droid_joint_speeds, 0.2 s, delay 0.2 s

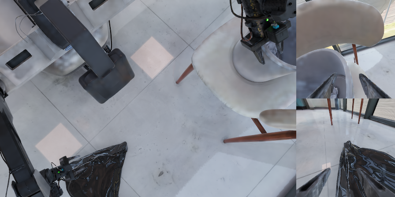R joints -19 147 -74 -27 58 -86, 301 -356 117, 20 68 -71, 96 -28 0, 58. L joints 21 68 -92 23 -18 14, 475 370 676, 74 4 -67, -15 -96 -23, 47. Camera 418 -17 1253, -12 11 -99, 66 75 0

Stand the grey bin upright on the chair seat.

[0.00, 0.00, 0.00, 0.00, 0.00, 0.00, 0.39, -0.02, -0.06, -0.57, 0.66, 0.02, 0.00, 0.49]
